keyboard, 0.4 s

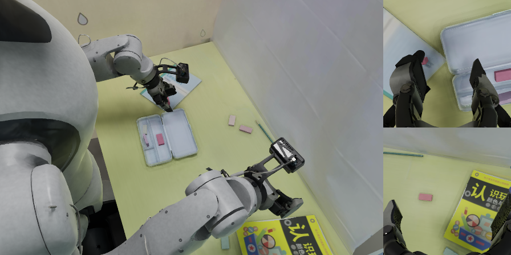R 213 653 287, 69 60 42, 53 -1 -85, 121. L -75 790 657, 42 91 3, 7 0 -100, 55. Camera 859, 0 82 57, 100 0 0

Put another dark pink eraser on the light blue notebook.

L> a16 f12 s79 i1
